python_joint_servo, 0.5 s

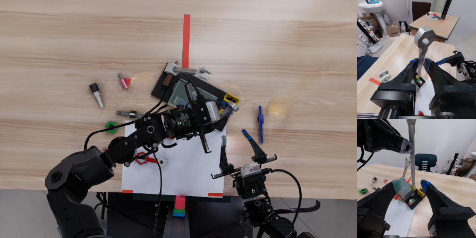R joints -13 47 -48 96 41 -23 43, 260 -118 191, 94 34 0, 34 -94 0, 44. L joints -43 -28 64 92 -48 -16 21, 317 -93 250, 32 -88 -35, -94 -34 -1, 13. Camera 222 20 1209, 7 0 -100, 4 -100 0
right.servo_j([-0.228, 0.829, -0.842, 1.673, 0.711, -0.408, 0.751])
right.gripper.move(0.044)
left.servo_j([-0.755, -0.484, 1.109, 1.612, -0.843, -0.280, 0.361])
left.gripper.move(0.013)

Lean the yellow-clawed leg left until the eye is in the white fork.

right.servo_j([-0.186, 0.809, -0.844, 1.661, 0.706, -0.402, 0.713])
right.gripper.move(0.045)
left.gripper.move(0.000)
